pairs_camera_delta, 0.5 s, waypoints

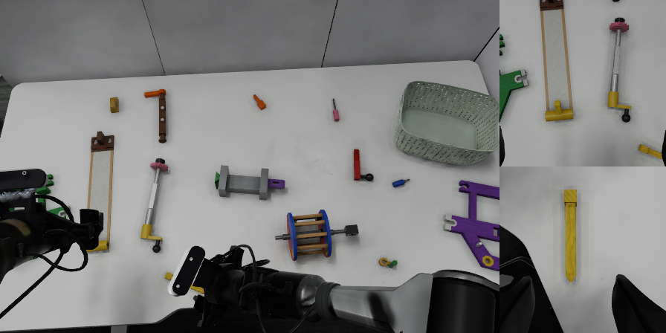R -80 217 767, -44 20 87, 38 -84 39, 49. L -282 81 630, 2 -7 100, 100 -1 -2, 99. Camera 861, -2 -43 -90

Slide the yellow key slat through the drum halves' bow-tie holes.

R: position x=-4 y=-2 z=-4 rotation rx=+0.1 ry=-1.0 rz=+0.6 grip=+1 | L: position x=+0 y=+0 z=+0 rotation rx=+0.1 ry=+0.0 rz=+0.1 grip=+1
